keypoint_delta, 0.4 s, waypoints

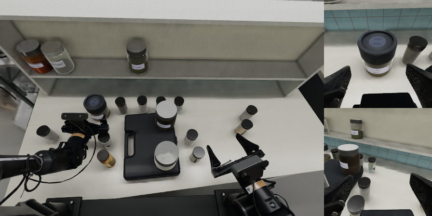R 218 502 170, -32 19 93, 93 -12 35, 100. L -266 595 305, -4 50 86, 100 1 4, 99. Camera 694, 3 86 52, 100 -3 0

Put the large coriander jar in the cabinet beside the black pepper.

R500500500 L499497503506494502497496502
